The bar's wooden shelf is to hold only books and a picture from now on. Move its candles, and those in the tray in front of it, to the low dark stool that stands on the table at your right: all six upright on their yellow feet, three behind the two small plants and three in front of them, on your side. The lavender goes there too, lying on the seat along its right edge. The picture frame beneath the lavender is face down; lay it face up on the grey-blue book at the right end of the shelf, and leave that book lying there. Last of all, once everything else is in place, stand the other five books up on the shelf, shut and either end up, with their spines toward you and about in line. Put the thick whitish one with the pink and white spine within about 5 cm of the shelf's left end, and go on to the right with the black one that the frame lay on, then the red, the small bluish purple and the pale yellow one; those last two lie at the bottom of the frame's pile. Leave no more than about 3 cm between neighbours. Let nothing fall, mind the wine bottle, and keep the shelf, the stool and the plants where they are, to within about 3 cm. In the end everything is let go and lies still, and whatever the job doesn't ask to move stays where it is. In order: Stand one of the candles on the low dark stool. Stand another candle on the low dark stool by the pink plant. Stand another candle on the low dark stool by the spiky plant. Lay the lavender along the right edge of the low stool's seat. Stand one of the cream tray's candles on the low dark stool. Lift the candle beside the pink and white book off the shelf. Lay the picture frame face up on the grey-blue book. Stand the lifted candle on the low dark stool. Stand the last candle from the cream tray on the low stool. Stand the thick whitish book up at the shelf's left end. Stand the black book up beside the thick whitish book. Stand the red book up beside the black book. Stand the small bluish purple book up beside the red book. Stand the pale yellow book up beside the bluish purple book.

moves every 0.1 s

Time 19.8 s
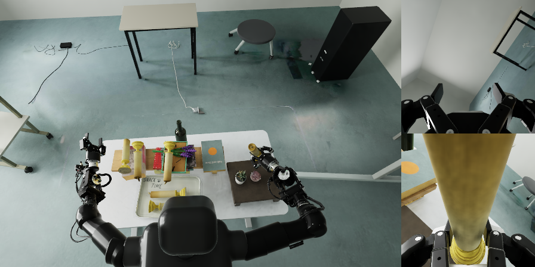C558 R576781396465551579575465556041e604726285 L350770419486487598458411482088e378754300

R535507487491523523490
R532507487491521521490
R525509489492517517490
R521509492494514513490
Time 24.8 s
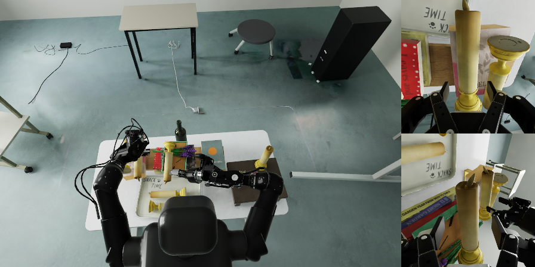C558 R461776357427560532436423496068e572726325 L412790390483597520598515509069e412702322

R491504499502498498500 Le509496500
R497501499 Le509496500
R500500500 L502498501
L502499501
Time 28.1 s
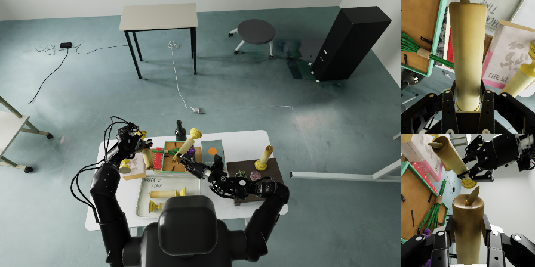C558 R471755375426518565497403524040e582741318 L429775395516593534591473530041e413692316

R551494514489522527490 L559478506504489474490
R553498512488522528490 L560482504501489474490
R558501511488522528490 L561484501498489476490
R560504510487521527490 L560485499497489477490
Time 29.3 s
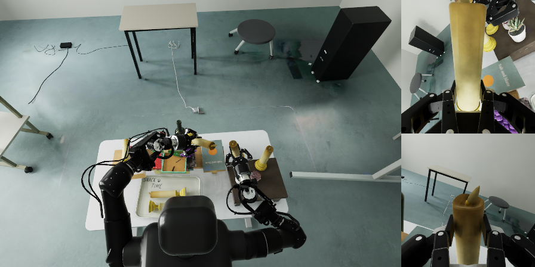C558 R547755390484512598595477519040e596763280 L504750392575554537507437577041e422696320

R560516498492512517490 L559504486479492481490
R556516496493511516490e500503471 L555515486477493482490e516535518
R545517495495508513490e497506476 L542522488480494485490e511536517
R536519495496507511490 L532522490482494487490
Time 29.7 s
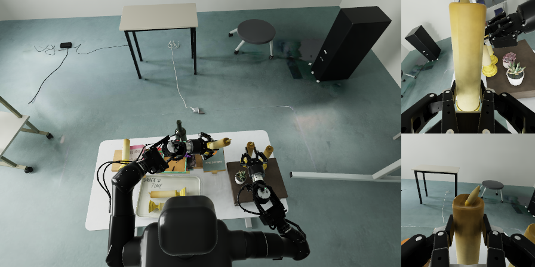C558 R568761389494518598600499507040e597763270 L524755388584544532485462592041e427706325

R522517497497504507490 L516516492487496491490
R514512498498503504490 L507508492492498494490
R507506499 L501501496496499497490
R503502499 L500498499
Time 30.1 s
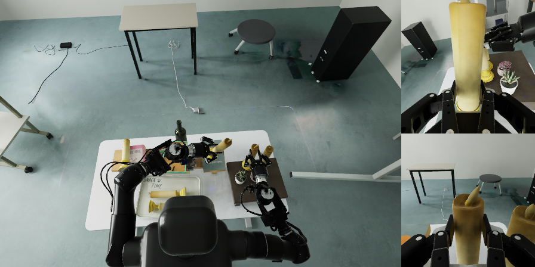C558 R573765388496520598600504503040e597763267 L526759386586541530480473594041e427711327

L500497500
L501497500
L501497500
L501497500
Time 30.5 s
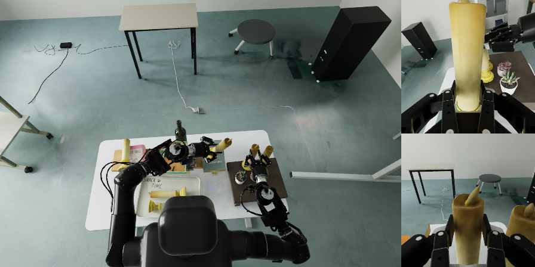C558 R573765388496520598600504503040e597764266 L527759386586541530480473594041e427711327

hold
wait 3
R499505496501500500490
R499511492
R498516493
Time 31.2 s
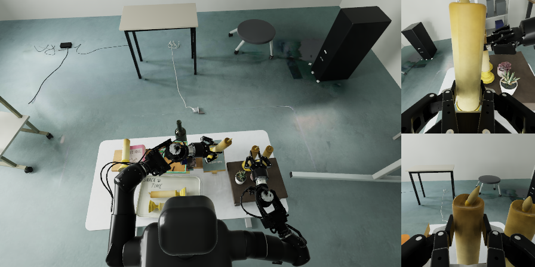C558 R573768386496519598600504503040e596764264 L527758386586541530480473594041e427711327

R499514497
R500508500500500501523
R500503500500500500523
R500502500500500500520
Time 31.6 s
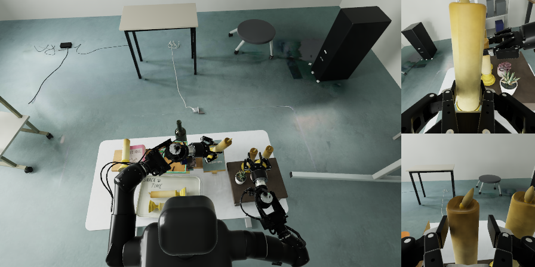C558 R573770386496518598600505503059e595765263 L527758386586541530480473594041e427711327

R500502500500500500505
hold
hold
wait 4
R500498488
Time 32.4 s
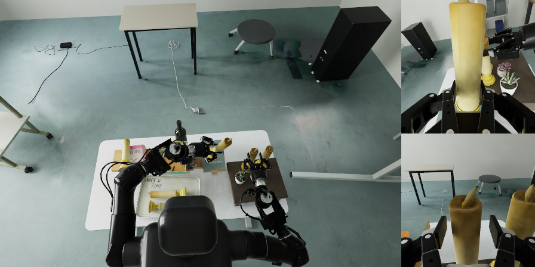C558 R573770385496518598600505503062e595764262 L527758386586541530480473594041e427711327

R500497476
R498496469501499501500
R496497467502498502500
R477487479509491507515
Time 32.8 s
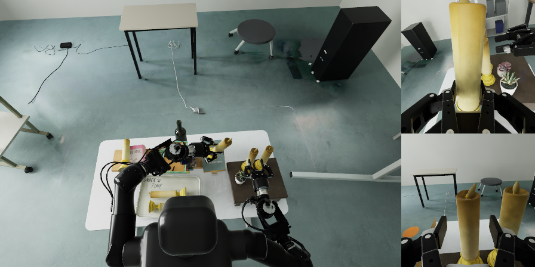C558 R571767374492513599599508507064e595761252 L527758386586541530480473594041e427711327

R459477491515485511515
R452469497516485512509
R452465499516486512500
R453461498515488511500
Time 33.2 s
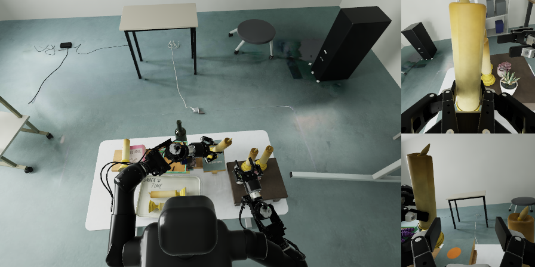C558 R551755372471489595593520531076e592766252 L527758386586541530480473594041e427711327

R457462498512490510500
R464465500509492508500
R472469502507494506500
R482479504505497503500
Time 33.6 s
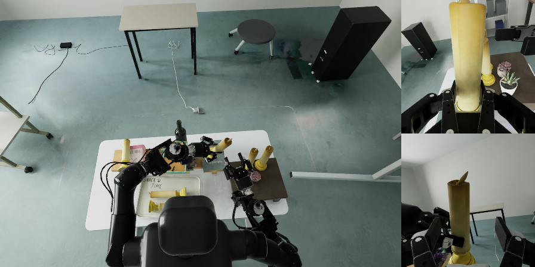C558 R537743372463476590587525542076e589772259 L527758386586541530480473594041e427711327

R488485504503498502500
R494492503
R498496501
R499498500
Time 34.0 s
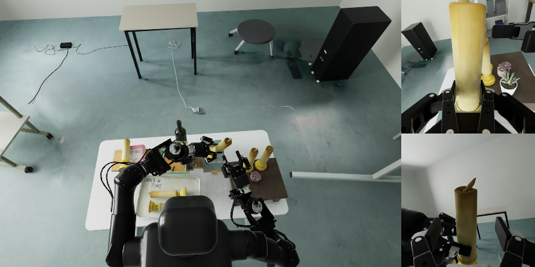C558 R535740373462474589586526544076e588774262 L527758386586541530480473594041e427711327

hold
hold
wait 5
R497496510
R493492520498500500500
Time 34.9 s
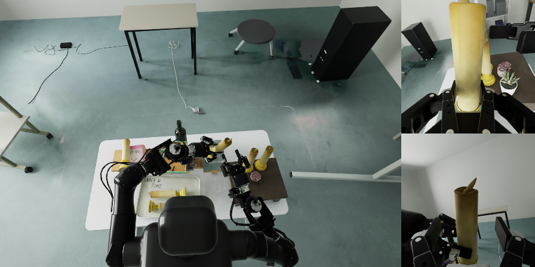C558 R534740376462475589586526544076e587775265 L527758386586541530480473594041e427711327

R492488525
R491487525
R493491520
R495493514
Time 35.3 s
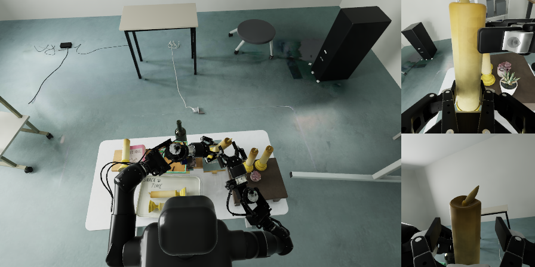C558 R531736384462475589586526544076e585776276 L527758386586541530480473594041e427711327

R498497507501500500460
R500499503501500500460
R500501501500500499460
R500500501500500499460
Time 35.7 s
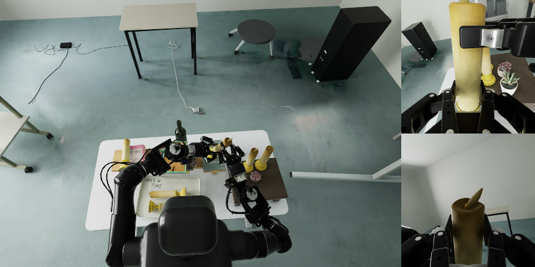C558 R530736385462474589586526544041e584777278 L527758386586541530480473594041e427711327

R501501501500501500460
R502501501500501500461
R502501501500500500461
hold
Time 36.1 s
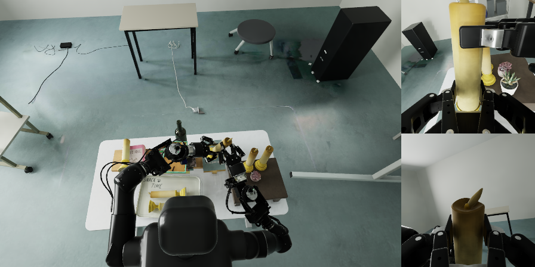C558 R530736386462474589586526544041e584777278 L526758386586541530480473594041e427711327

hold
hold
hold
L500500499500500500531
L500501500500500500531
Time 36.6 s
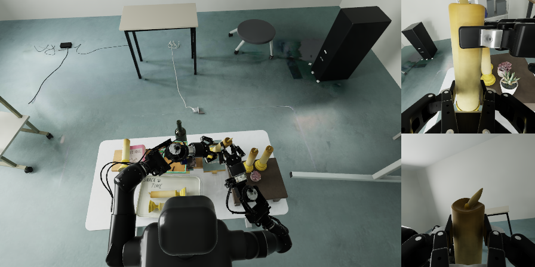C558 R531736386462475589586526544041e585777278 L527758386586541530480473594053e427711327

L500500500500500500526
R497498498 L499500501500500500508
R497498498 L488495498
R498499499 L477489496500499499500
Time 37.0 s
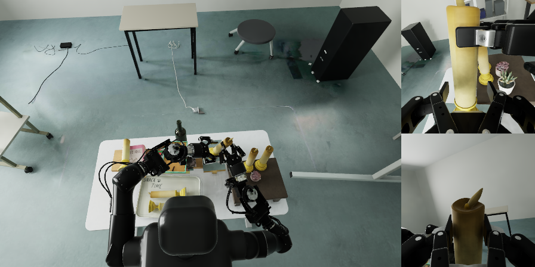C558 R531736386462475589586526544041e585777278 L524757385587541529481474595070e424709326

R498499499 L465484495e462488494
R499499499 L458483493e457487490
R507508500498505497490 L447491499502498504471
R516516501496509493490 L440501504505498508471
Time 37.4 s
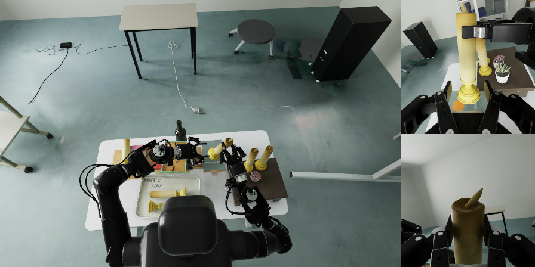C558 R533738386466477591589524539041e585776277 L507754382585543530481471594053e409704322

R527529501493514489490 L438508508506498510481
R536537501491518486490 L439511509507499510495
R535541500489517487490 L439513510507499511500e468499485
R532539499490515489490 L439514509507498511500e470501484
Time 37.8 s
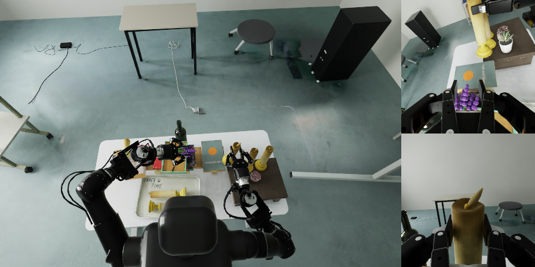C558 R547752386486494599598510515041e586776272 L483759384577553536487458590041e397701315

R523534499492511492490 L439516510507498511500
R517531500494507495490e486512489 L439517509507498511500
R510522500496504498490e483515490 L441515509507498511500
R505518500497503501490 L440517508507498512500
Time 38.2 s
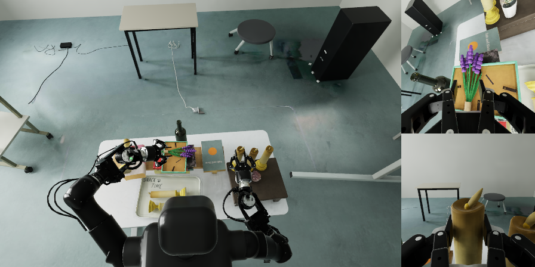C558 R553763386495501600600503505041e583779268 L459767387566562542494448585041e389701309

R501509500 L444517509507499511500
R501504500 L449516509506499510500
Re490507497 L459516510505498509500
Re488509497 L468516509504498507500
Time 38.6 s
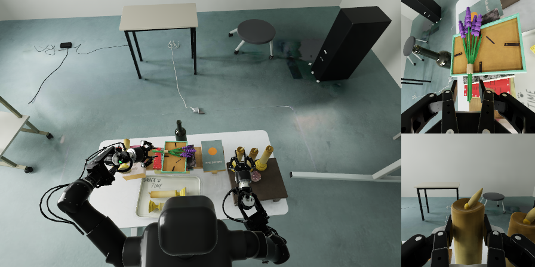C558 R553764386495502600600503505041e581780267 L440773390556567548502440580041e385701306

L481514507502499504500
L488513506
L495507503
L498504501
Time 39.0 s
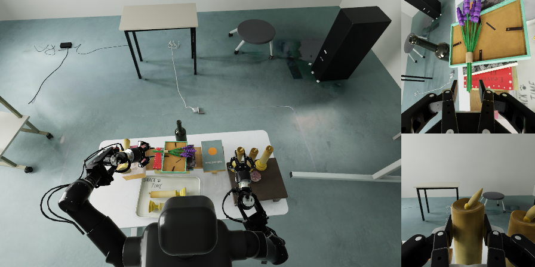C558 R553764386496502600600504504041e579781267 L436776392554568550502439580041e385703307

L499502500
L499502500
L499502500
hold
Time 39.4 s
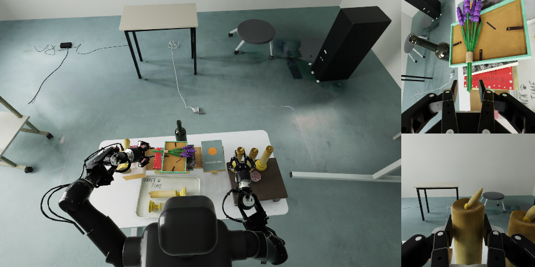C558 R553764386496502600600504504041e579782266 L436777392554568550502440580041e385703308

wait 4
R500506501 L502508504500500501500
R500513501 L505515509
R499514500 L507519510
R499512500 L508519511
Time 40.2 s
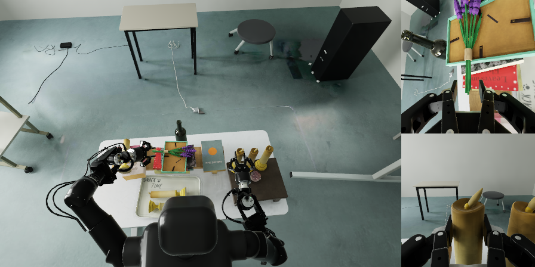C558 R553768387496502600600504504041e578782265 L437783396553568550503440580041e388706311

R499506500500500501523e493504497 L507514509
R500503500499500501523e493504497 L506510507
R500501500499500501519 L504504504500501500460
L503501501500501500460
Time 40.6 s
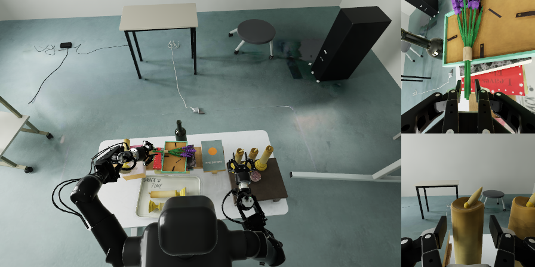C558 R553770387496503600600504504062e577783265 L439786398553569549504440580020e390709314

L501499501500500500474
L501499501500500500490
L501499501501500500490
L501499500501500500490
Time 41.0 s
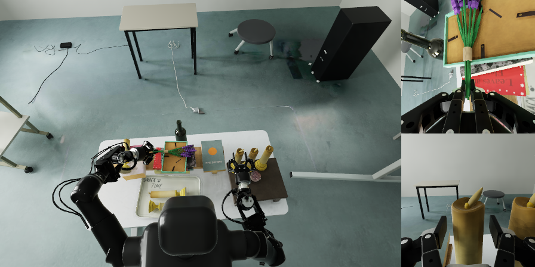C558 R553769387496503600600504504062e577783265 L439786398554569549504440580012e390709315

hold
hold
hold
R500500488 L499490501
R500500476 L499480500
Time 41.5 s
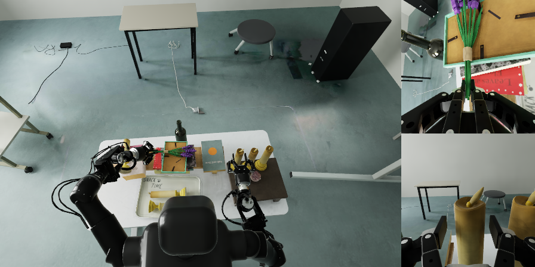C558 R553769384495502600600505505062e577782262 L439784397553569549504440580012e390708314

R500501469500499500500 L510475501502503501490
R499502466500498499500 L520475501503506502490
R485500469500485498483 L539483498504513505490
R472498473500473498483 L552490496506518507490
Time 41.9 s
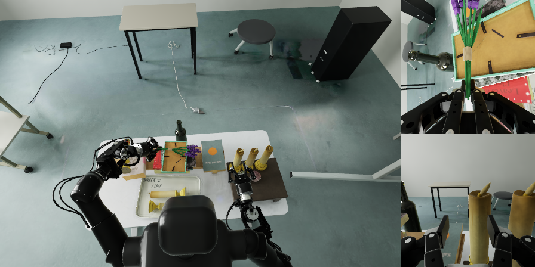C558 R547768371480500598598506520052e583775252 L449776397555570545517437576012e394704315

R467486491495468495489 L561496492507521508490
R464478508490468492500 L561499490507521508490
R456470513490472487500 L561500487507521506490
R450475511488477484500 L561500486507520505490
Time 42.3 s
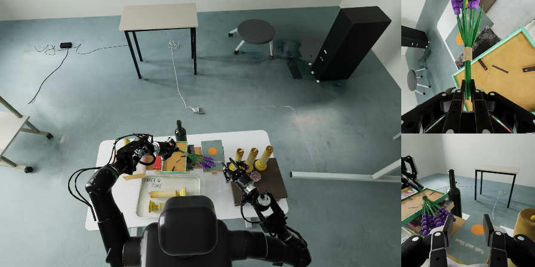C558 R529763372442522579581505558045e596763265 L473776394560572536544433560012e407703320

R448488502493482484500 L555502484506518505490e536497508
R451498497498487485500 L550502483505517505490e535497506
R459510496498491489500e499487539 L539503483504514504490
R467509499501492493500e500486531 L531503483504511503490
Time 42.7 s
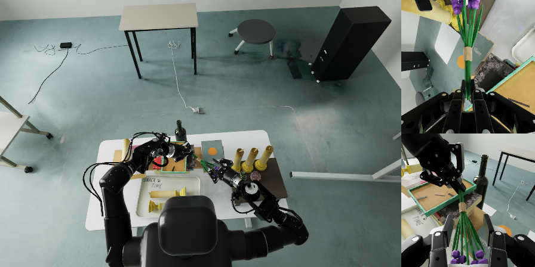C558 R510766371434538565569495572045e597758285 L490776388562573528559433545012e418702323

R483509502501496494500 L518500485502508502490
R490506504501499496500 L510497487501505501490
R495503502e501493508 L503497494
R498500501e503491504 L501498498
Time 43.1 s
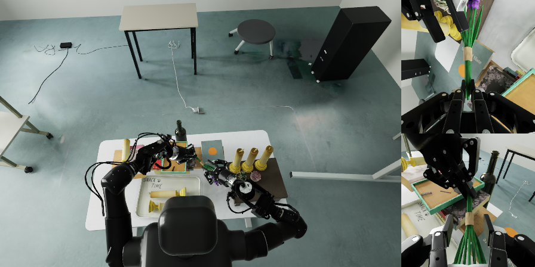C558 R505768371434541564567492574045e597756290 L494776384563574525563433540012e420700322

R503499503
R502499502
hold
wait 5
R495509506
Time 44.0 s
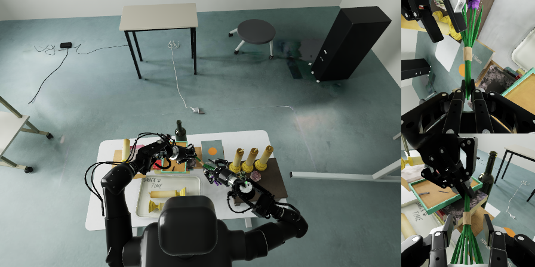C558 R506769372435541564567491573045e597755291 L494776384563574525563433540012e420700322

R490517511
R486520513e492504515
R486518514e492501516
R491513512
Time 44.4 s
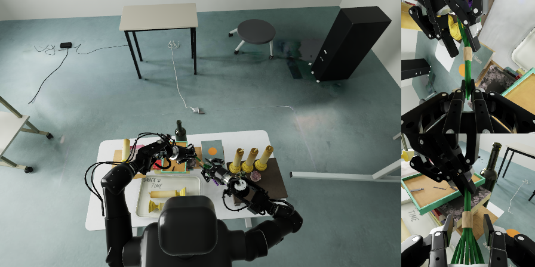C558 R502777377435541564567491574045e594757295 L494776384563574525563433540012e420700322

R492509509
R495505504500499501460
R497501501500499501460
R500500500500500500469e502494503
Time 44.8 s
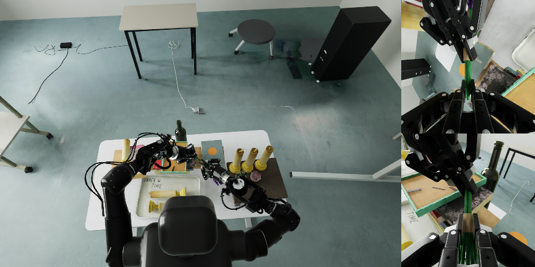C558 R500778378434540564567492574016e592758297 L494776384563574526563433540012e420700322

R500500500500500500485e502494503
R501500500500500499485
R500500500500500500485
hold
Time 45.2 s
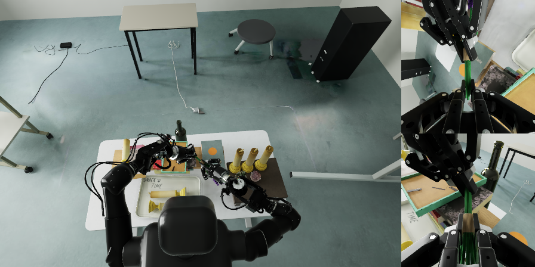C558 R500778378434541564567492574016e593757297 L494775384563574526562433540012e420700322

hold
L500501500500500501534
L500501500500500500534
L501500500500500500526
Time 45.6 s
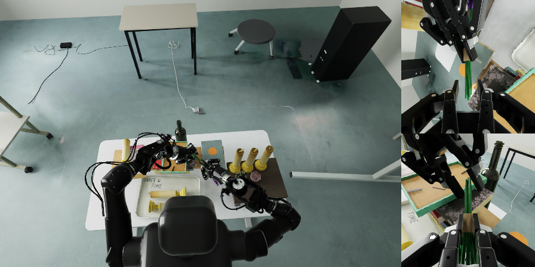C558 R500778378434540563567492574016e593757297 L494776384563574525563433540040e419700322

L500500500500500500508
L493490493
Re502492503 L488479487
Re503491503 L480471482500499500500
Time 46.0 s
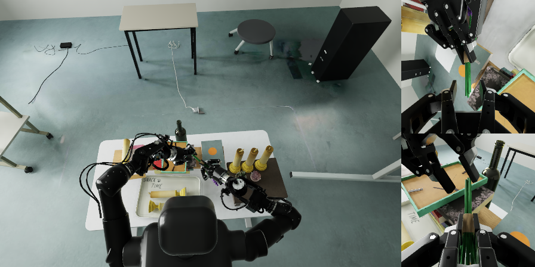C558 R500779378434540563567492574016e593756298 L491771379562574525563434540044e416696319

R501498501 L476469477499498500500
R511491503500501500490 L471492467492492502524e481474475
R521483504500503500490 L469516459486488503524e486481479
R536471506501505499490 L471533455484487505515
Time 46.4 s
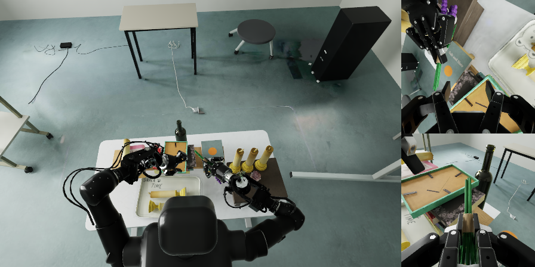C558 R506773380436540565569492572016e596751296 L480772365557579521559442557066e409688311

R544464506501506498490 L474538457483486505500
R551462508502508498490 L476544460483485506500
R552461508502509498490 L476547463483485506500
R554465509501510497490e514454475 L476551467483484506500
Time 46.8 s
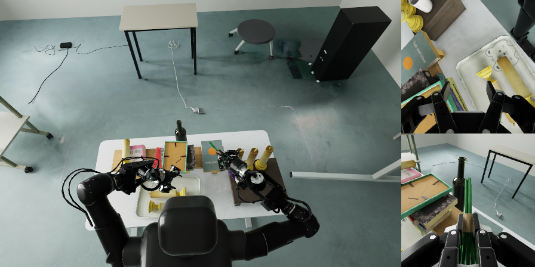C558 R525758383443540572576491565016e603738287 L470790350547587513546463580067e407689312

R556466509500510497490e510455475 L476555470484483507500
R561468513501512497490 L476558477485482508500
R564474515500513498490 L476560482485481508500
R565483514499513499490 L478557498487481508500
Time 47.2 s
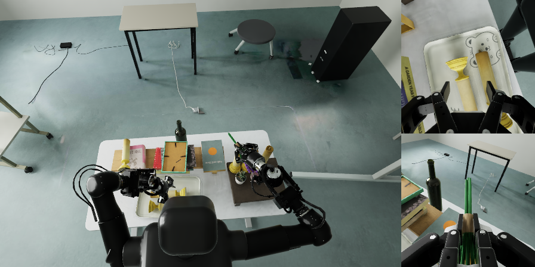C558 R548746388456542579584489553016e606725279 L461813343535593506524485596067e409700320

R566486513499513499490 L480553510488481508500
R567492511498513500490 L486542519493484506500
R568494510498514500490 L491533521496488505500e506532512
R568500507498514500490 L496521515498493503500
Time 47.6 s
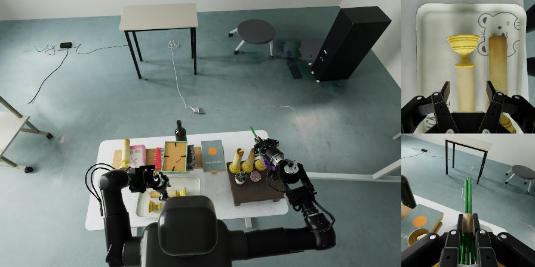C558 R575743393470544585592490538016e606719274 L455828351527596503504495600067e413712326

R567504504497513501490 L500515509498496501500
R566515500496512501490 L501508503
R564522497496512501490 L501503501
R553537494494511502490
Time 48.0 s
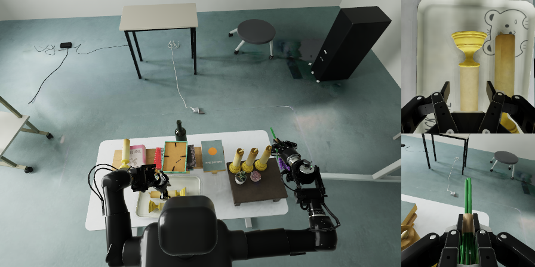C558 R600751393483549585597493523016e605718273 L454831353526596503502497600067e413716327

R544546492493509502490
R530556490492507503490
R522560490493506503490
R513563489493505503490
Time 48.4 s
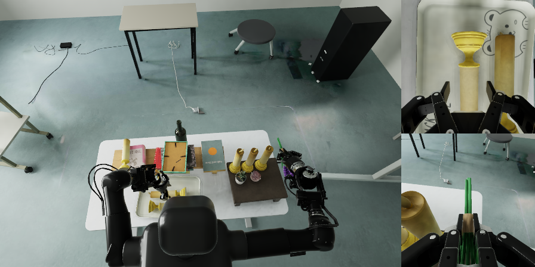C558 R611774389489558581599498515016e606723274 L455831353526596503502497600067e413716327

R509565488493504503490
R504562488494504503490
R501559488495504503490
R499548490496503503490
